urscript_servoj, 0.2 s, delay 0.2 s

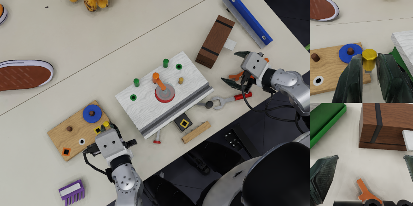R joints 11 -41 -23 -37 25 48 29, 263 -235 55, 80 26 -54, 41 -90 16, 82. L joints -12 36 10 -42 -59 62 23, 324 161 104, 91 -19 -38, -20 -98 1, 16. Camera 164 128 771, 20 -15 -97, -59 -81 1
servoj([0.1912, -0.7206, -0.3941, -0.6481, 0.4320, 0.8326, 0.5133]) # right
rq_move(0) # right
servoj([-0.2163, 0.6260, 0.1738, -0.7340, -1.0291, 1.0860, 0.4090]) # left
rq_move(207) # left

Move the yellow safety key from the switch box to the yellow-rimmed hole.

servoj([-0.1770, 0.5999, 0.0753, -0.6086, -0.8728, 0.9128, 0.4268]) # left
rq_move(255) # left
